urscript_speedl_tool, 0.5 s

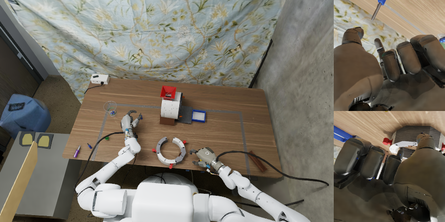R 181 1242 441, -37 90 21, 27 32 -91, 40, tips -40 -147 235, -36 -198 235, -9 -152 134, 12 -153 130, 32 -157 124. L -192 1212 750, 47 50 73, -82 -5 57, 27, tips -54 150 227, -53 187 228, -23 155 127, -2 156 126, 18 164 119. Camera 1329, 1 84 54, 100 -1 0

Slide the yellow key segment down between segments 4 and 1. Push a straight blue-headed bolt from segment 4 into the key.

speedl(in_tool([0.067, 0.021, -0.034, 0.00, -0.09, 0.69]), a=5) # right
rq_move(139) # right
set_thumb([0.000, 0.000, 0.000]) # right
set_index([0.000, 0.000, 0.000]) # right
set_middle([0.000, 0.000, 0.000]) # right
set_ring([0.000, 0.000, 0.000]) # right
set_little([0.000, 0.000, 0.000]) # right
speedl(in_tool([0.001, -0.001, 0.000, 0.00, 0.00, -0.01]), a=5) # left
rq_move(185) # left
set_thumb([0.000, 0.000, 0.000]) # left
set_index([0.000, 0.000, 0.000]) # left
set_middle([0.000, 0.000, 0.000]) # left
set_ring([0.000, 0.000, 0.000]) # left
set_little([0.000, 0.000, 0.000]) # left
